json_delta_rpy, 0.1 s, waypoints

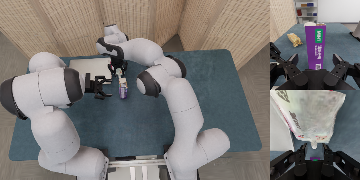R 538 78 33, -51 -6 -86, 10 -99 1, 38. L 397 122 127, 1 -94 -34, -100 -1 -1, 85. Camera -44 -3 1078, 40 -2 -92, -7 -100 -1

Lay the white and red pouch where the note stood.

{"right": {"position": {"x": -8.5, "y": -0.6, "z": -9.5}, "rotation": {"roll": 0.4, "pitch": -0.6, "yaw": 0.3}, "grip": 0.45}, "left": {"position": {"x": -0.1, "y": -0.3, "z": 0.1}, "rotation": {"roll": 0.0, "pitch": 0.3, "yaw": -0.1}}}
